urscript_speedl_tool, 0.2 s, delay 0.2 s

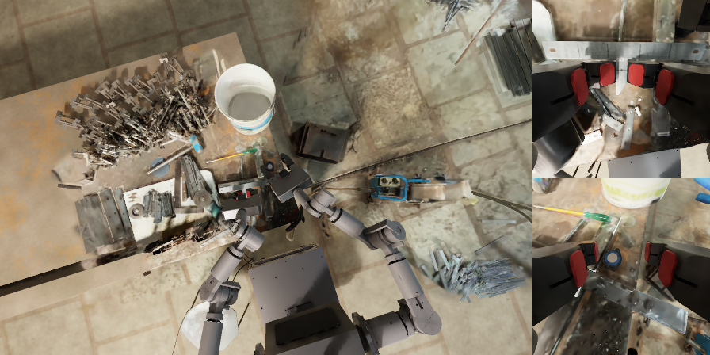R 38 1380 208, -34 76 55, 85 0 52, 106. L -122 1395 50, -4 94 35, 99 -1 12, 2. Camera 1420, 0 100 9, 100 0 0

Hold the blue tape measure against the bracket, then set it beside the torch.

speedl(in_tool([0.000, 0.000, 0.000, 0.00, 0.00, 0.00]), a=5) # right
rq_move(0) # right
speedl(in_tool([-0.012, -0.045, -0.063, -0.11, 0.00, 0.28]), a=5) # left
rq_move(255) # left
